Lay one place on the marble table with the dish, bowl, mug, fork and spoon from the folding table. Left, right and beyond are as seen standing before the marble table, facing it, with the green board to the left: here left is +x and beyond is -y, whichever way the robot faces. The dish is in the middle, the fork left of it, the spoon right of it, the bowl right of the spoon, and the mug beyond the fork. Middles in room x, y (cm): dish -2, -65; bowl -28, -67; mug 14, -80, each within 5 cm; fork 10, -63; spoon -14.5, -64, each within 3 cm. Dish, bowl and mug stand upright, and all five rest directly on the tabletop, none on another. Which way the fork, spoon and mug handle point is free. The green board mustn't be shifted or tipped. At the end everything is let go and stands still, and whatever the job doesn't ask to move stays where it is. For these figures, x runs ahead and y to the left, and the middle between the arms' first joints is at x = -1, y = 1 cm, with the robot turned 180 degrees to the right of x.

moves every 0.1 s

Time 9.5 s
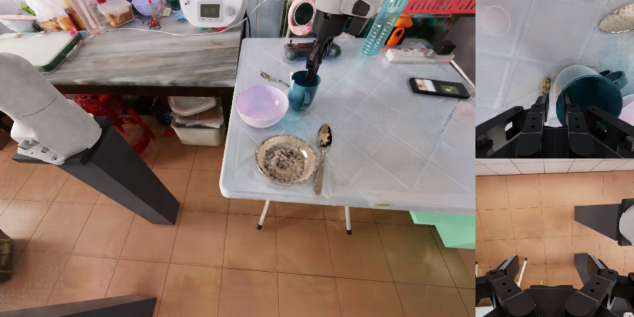C557 R446541209495600502401495512085e332453220 L553591378496600495443494418013e447486353

L496502499500500500482
L496501499500500500492
L496501499500500500493
L496501499500500500493
L496501499500500500493
L496501499
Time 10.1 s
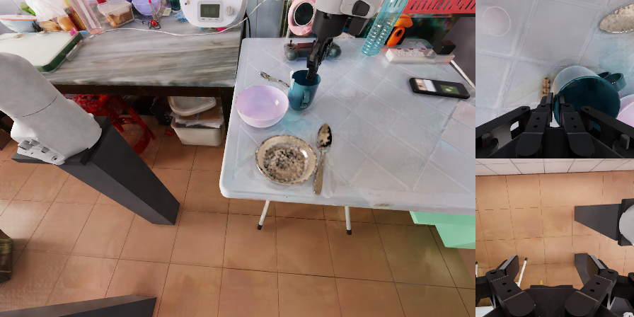C557 R446541209495600502401495512085e332453220 L553591378497600495443494418007e447486353

L496501499
L496501499
L497501499
L497501499
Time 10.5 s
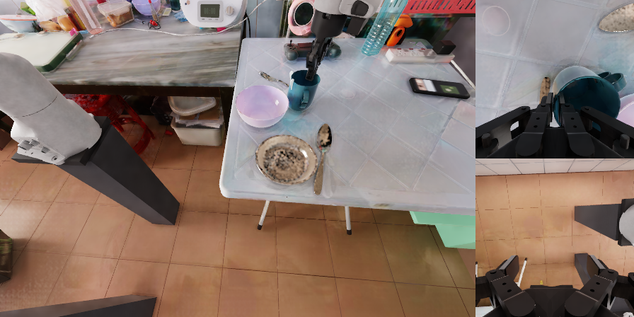C557 R446541209495600502401495512085e332453220 L553591378497600496443495418007e446485353

L498501500
L498501500
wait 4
L500479500
L500457500
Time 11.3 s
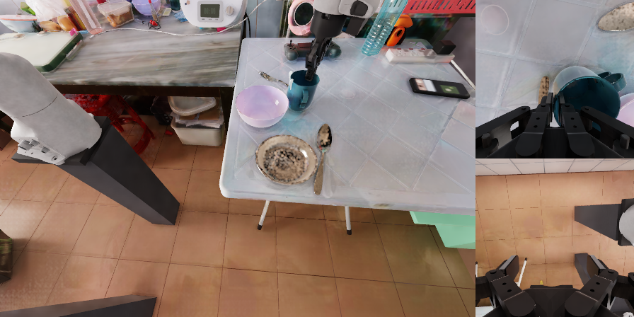C557 R446541209495600502401495512085e332453220 L552591378497600495443494418007e445484353

L497435502
L496417504500501500493
L497430505
L486447514501502500493
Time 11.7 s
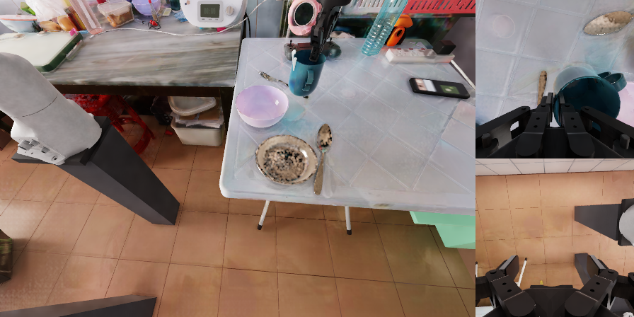C557 R446541209495600502401495512085e332453220 L551574378497600494442493419007e441478353

L475466522502503500493
L467478528502503501493
L460484531502503501493
L458485532502503500493
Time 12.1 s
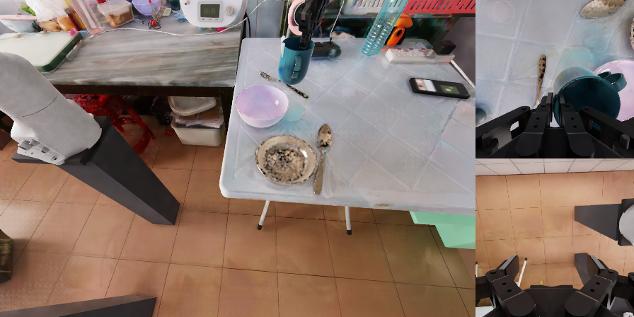C557 R446541209495600502401495512085e332453220 L542570384495600493440492421007e436472354

L458485532503504499493
L458486531503504498493
L458486531503504498493
L458486530503504498493
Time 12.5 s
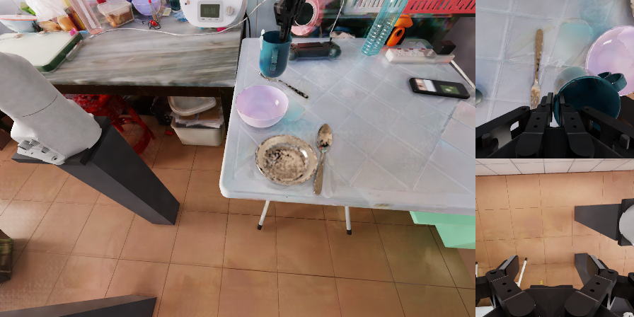C557 R446541209495600502401495512085e332453220 L530570393494600493437491423007e429466356

L459486531503504498493
L459486531503503497493
L460487531503503497493
L460487531503503497493
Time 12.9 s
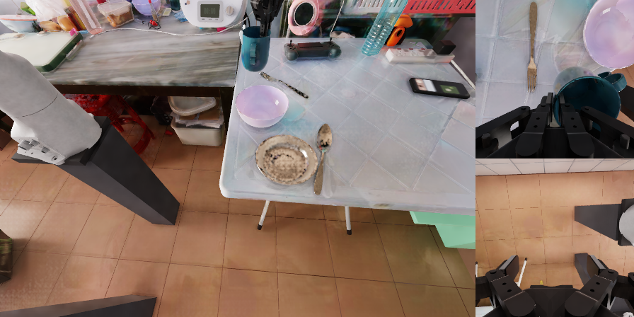C557 R446541209495600502401495512085e332453220 L517571401495600493434491425007e422460357

L460487531503504498493
L461487531503504498493
L461487531503504498493
L461487532503504497493
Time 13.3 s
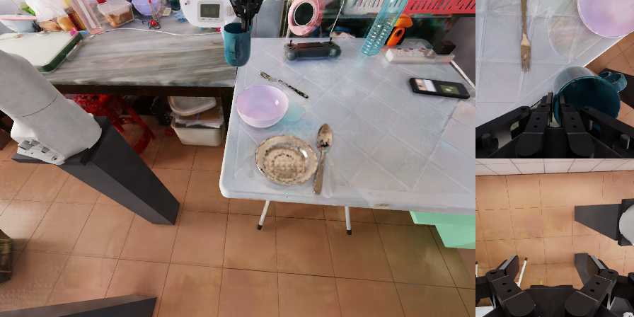C557 R446541209495600502401495512085e332453220 L504571409494600493432491428007e415457358

L462487532503504497493
L461487532503503497493
L462487532503503498493
L462487532503503498493
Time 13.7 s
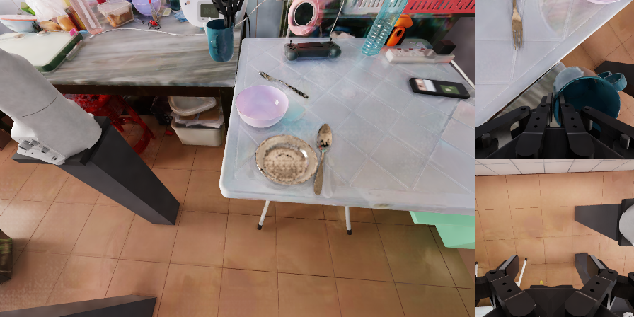C557 R446541209495600502401495512085e332453220 L492571416494600493429491430007e409454358

L462488533503504498493
L463488533503504498493
L463488533504504498493
L463488533504503497493
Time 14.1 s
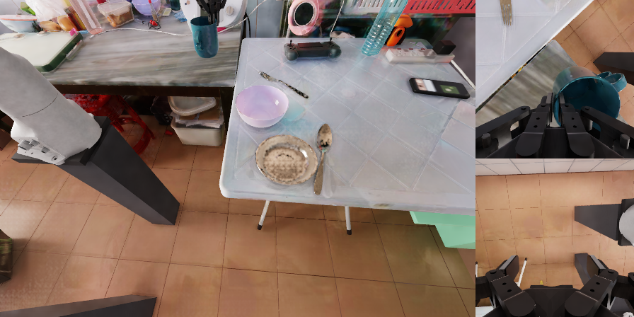C557 R446541209495600502401495512085e332453220 L480572423494600493427491432007e405452359

L462488533504503497493
L462488533503503498493
L461488533503504498493
L462488534503504498493
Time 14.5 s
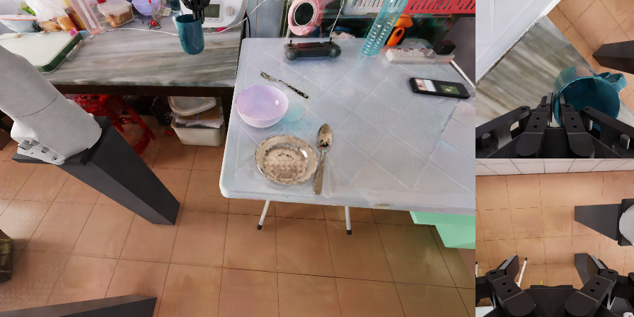C557 R446541209495600502401495512085e332453220 L466572431494600493424491435007e399450360

L462489534504504498493
L462489534504504498493
L462489534504503498493
L462489534504503498493
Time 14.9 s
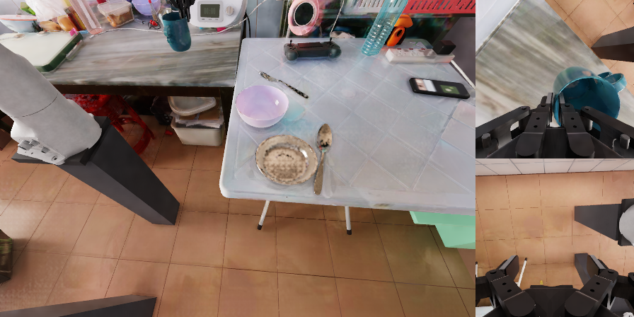C557 R446541209495600502401495512085e332453220 L453573438495600494422492438007e395450361

L461489535504503499493
L461490535503504499493
L461490535503504499493
L461490536504504499493
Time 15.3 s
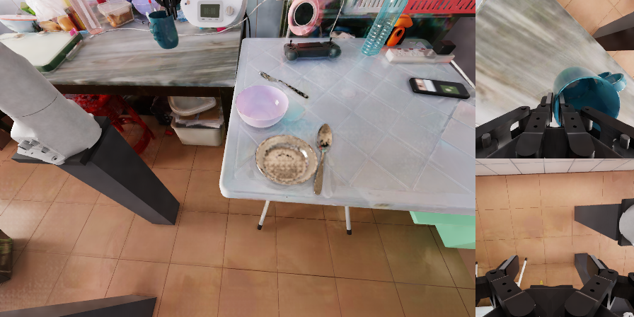C557 R446541209495600502401495512085e332453220 L441574445495600493420492441007e393449362

L460490536504503499493
L460490536504503499493
L459491536504503499493
L459491537504504499493
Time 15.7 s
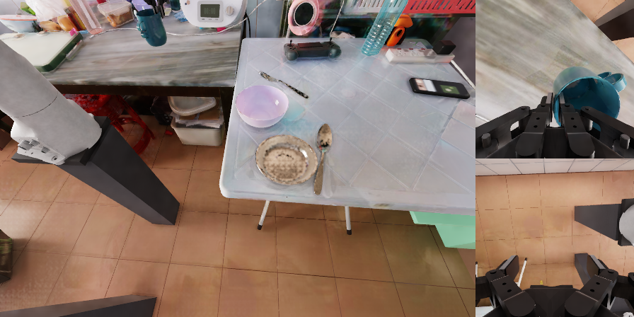C557 R446541209495600502401495512085e332453220 L428575452495600494418493444007e390449363

L459492537504504499493
L459493538504503500493
L459495538503503500493
L459496539503503500493
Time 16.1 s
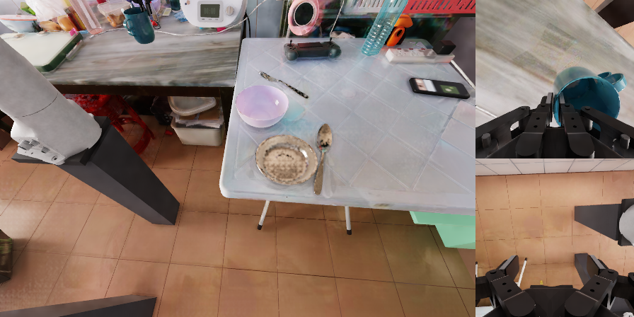C557 R446541209495600502401495512085e332453220 L415575458496600494415493447007e388450365

L459496540503503500493
L460496542503503500493
L460495544503503500493
L460495545504503501493
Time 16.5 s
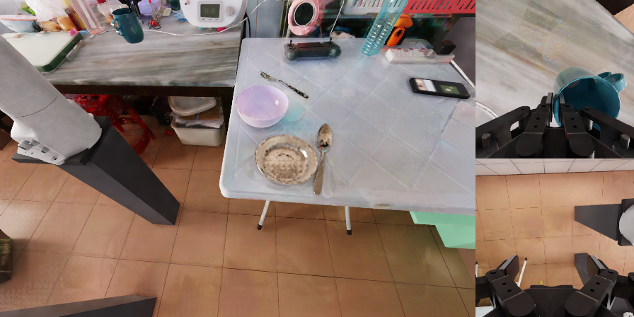C557 R446541209495600502401495512085e332453220 L402577463496600494413494450007e388450368

L459495546504503501493
L458495546503503501493
L457495546503503501493
L456496546503503501493
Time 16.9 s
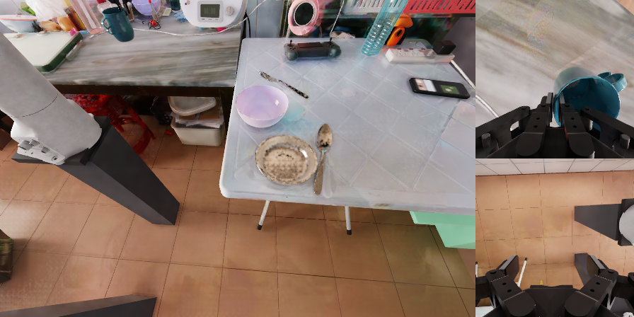C557 R446541209495600502401495512085e332453220 L389578470496600495412494453007e388452373

L456496545503503501493
L456496545503503501493
L456496545503503501493
L455496545503503502493
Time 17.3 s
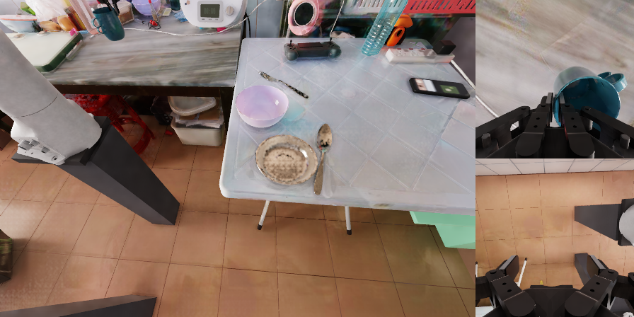C557 R446541209495600502401495512085e332453220 L376580476497600496410495456007e388455378

L457502543502503502493
L461507541502503502493
L467510538502503502493
L475509536502503501493
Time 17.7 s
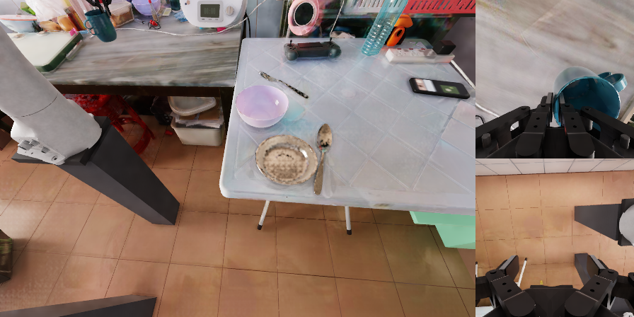C557 R446541209495600502401495512085e332453220 L364584481496600495409495458007e388459385

L485510533502502501493
L492509530503501501493
L496508527503501501493
L498506526503501501493
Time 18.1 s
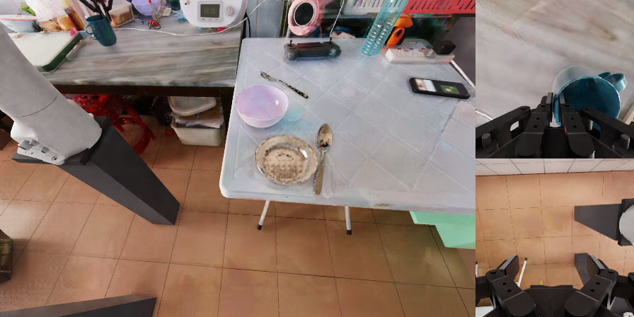C557 R446541209495600502401495512085e332453220 L361589483496600494409494459007e388462390

L498503525503501501493
L498502525504501501493
L498501525504500501493
L498501524504500501493
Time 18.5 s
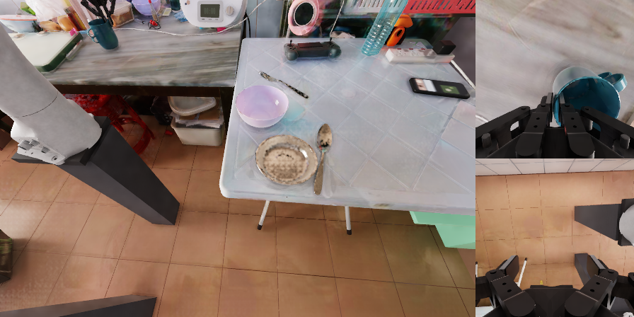C557 R446541209495600502401495512085e332453220 L361592483496600495409494460007e389464391

L498499524503500501493
L498499523503500501493
L498499523503500501493
L498499522503501501493
L498499522503501501493
L498499522503501501493
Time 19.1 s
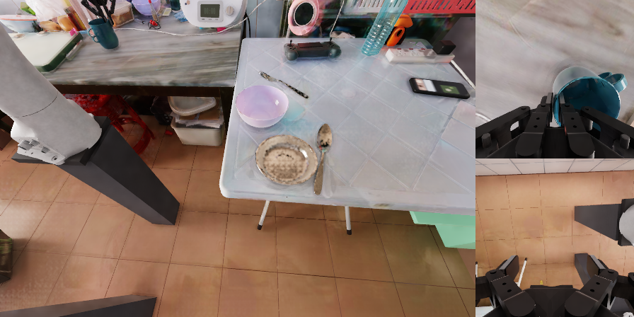C557 R446541209495600502401495512085e332453220 L361592485496600496409495460007e389464392

L498499520
L499499516
L499499510
L500498505
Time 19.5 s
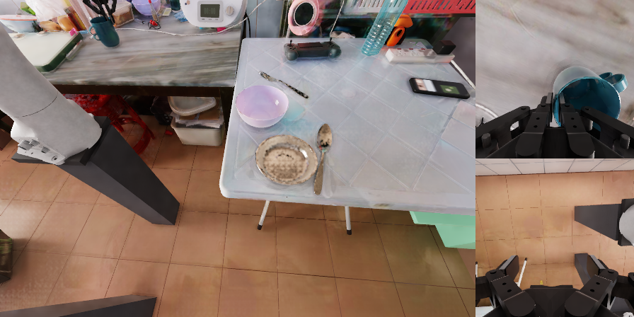C557 R446541209495600502401495512085e332453220 L361592489495600497408495460007e389466394

L500498503
L500498501
hold
hold
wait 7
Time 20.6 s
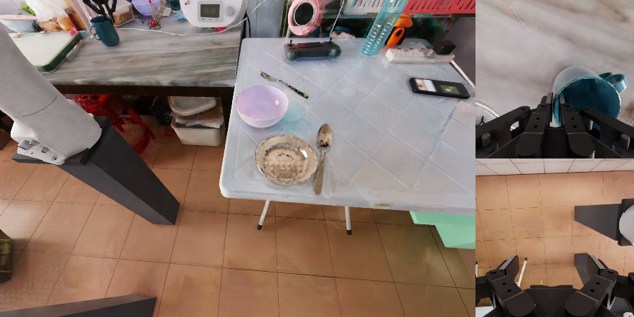C557 R446541209495600502401495512085e332453220 L361592489495600498408495460007e389466394

L501497499500500500525
L501495499500500500525
L503473499500500500524
L505451498500500500514
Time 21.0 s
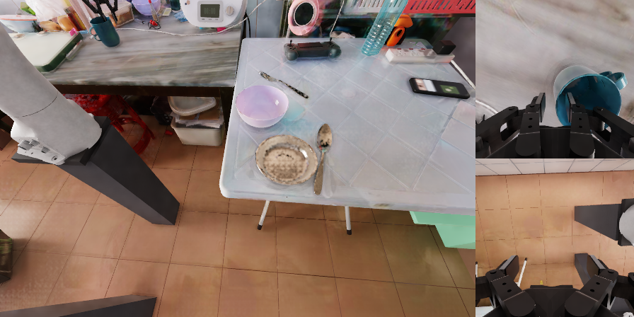C557 R446541209495600502401495512085e332453220 L361590490495600498408495460030e389465393

L516447489500498500505
L526451478499496499500
L532463470499495499500
L537480461498494499500
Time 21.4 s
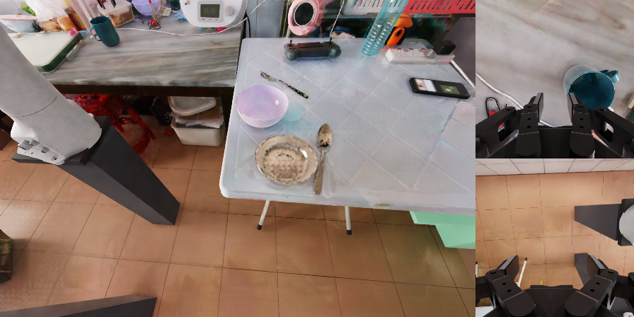C557 R446541209495600502401495512085e332453220 L367577489498600501409498459032e388459386

L538492456498494500500
L538497453498494500500
L538499454499494500500
L537498456500493500500
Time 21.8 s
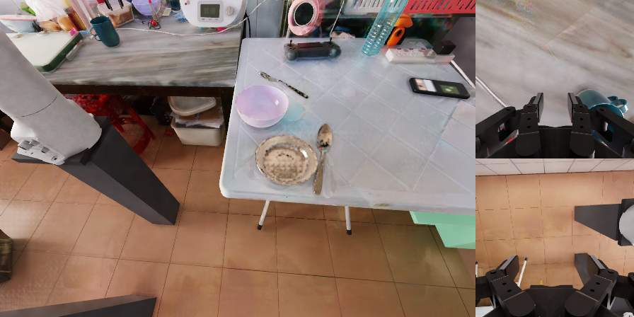C557 R446541209495600502401495512085e332453220 L379577480499600498410498456032e388455378

L537498457501493500500
L536497457502494499500
L537498457502494499500
L537498456502494499500
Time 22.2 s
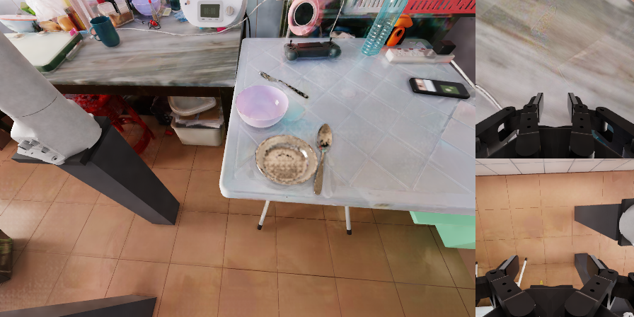C557 R446541209495600502401495512085e332453220 L391577470500600499412499452032e386451371

L537498456502494499500
L538498456502494499500
L538498457502494499500
L537498457502494498500
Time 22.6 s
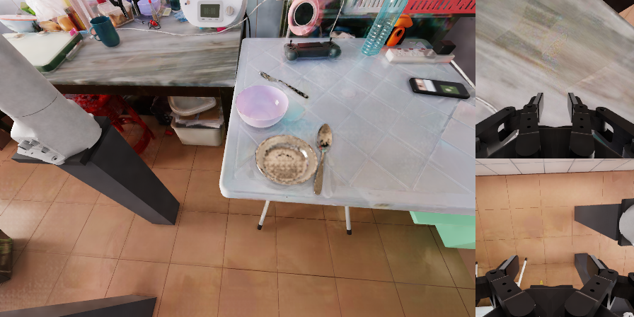C557 R446541209495600502401495512085e332453220 L402577460501600499414501449032e384449364

L537498457503494498500
L536498457503494498500
L536498457503494499500
L536498456502494499500
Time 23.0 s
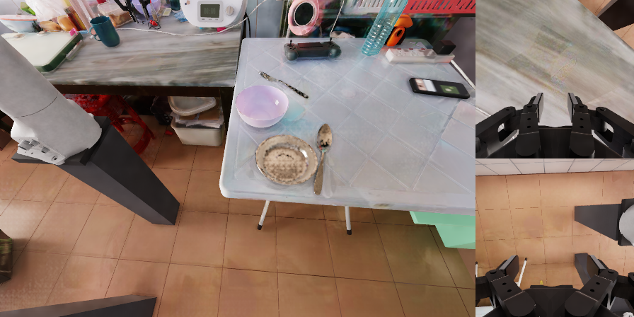C557 R446541209495600502401495512085e332453220 L413577450503600501416503445032e381447358

L535498457502494498500
L535499457502494498500
L534499457503493498500
L533500457503494499500
